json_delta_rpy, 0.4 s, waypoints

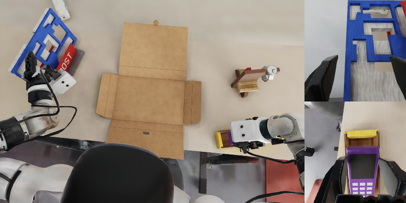R 209 -244 58, -11 33 -94, 96 27 -2, 39. L 302 344 134, 89 43 -14, -5 -21 -98, 65. Camera 83 -21 684, 29 6 -96, 19 -98 0

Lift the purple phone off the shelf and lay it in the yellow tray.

{"right": {"position": {"x": 0.2, "y": -0.8, "z": -6.4}, "rotation": {"roll": -0.5, "pitch": -0.3, "yaw": 0.2}, "grip": 0.36}, "left": {"position": {"x": 0.0, "y": -0.2, "z": -0.1}}}
